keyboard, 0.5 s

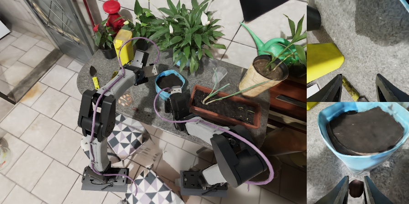R 105 726 396, -12 59 80, 99 3 13, 19. L -63 693 535, 2 80 60, 31 57 -76, 42. Camera 832, 1 89 46, 100 -1 0

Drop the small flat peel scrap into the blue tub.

R> d2 r48 w21 i4 e9 l2 x4 L> d5 f17 s50 k5 e9 j7 x1
